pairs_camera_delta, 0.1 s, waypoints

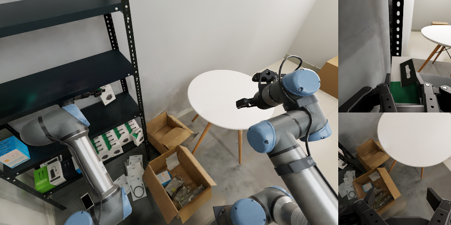R 351 -27 753, -2 17 98, 100 -4 3, 88. L -497 -174 1258, 64 -29 71, 73 50 -46, 43. Camera 1759, -1 -66 -75

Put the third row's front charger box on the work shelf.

L: position x=-1 y=+1 z=+1 rotation rx=+0.1 ry=+0.0 rz=+0.1 grip=-40
